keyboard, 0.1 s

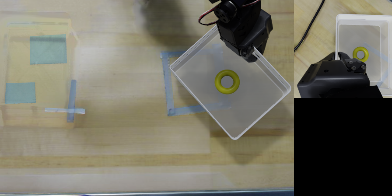R 155 746 200, 30 91 -27, -75 5 -66, 3. Camera 810, -1 98 19, 100 1 0

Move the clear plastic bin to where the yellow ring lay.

> a5 r4 s5 e1 x3
